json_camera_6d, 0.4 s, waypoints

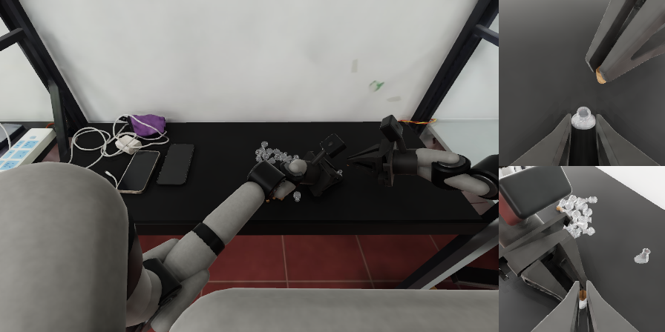R 253 -12 607, -80 -3 60, 48 -63 61, 6. L 231 26 656, 85 9 52, 33 68 -66, 21. Base. Camera 499, 0 -70 -72
{"right": {"position": [0.253, -0.012, 0.607], "rotation": [-0.361, -0.779, -0.513, 0.481, -0.627, 0.613], "gripper": 0.006}, "left": {"position": [0.231, 0.026, 0.656], "rotation": [0.411, -0.730, -0.546, 0.327, 0.677, -0.660], "gripper": 0.021}, "base": [0.000, 0.000, 0.000]}

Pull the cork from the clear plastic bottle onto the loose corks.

{"right": {"position": [0.253, -0.012, 0.607], "rotation": [-0.362, -0.778, -0.513, 0.480, -0.628, 0.613], "gripper": 0.002}, "left": {"position": [0.230, 0.027, 0.655], "rotation": [0.420, -0.730, -0.540, 0.325, 0.676, -0.662], "gripper": 0.031}, "base": [0.000, 0.000, 0.000]}
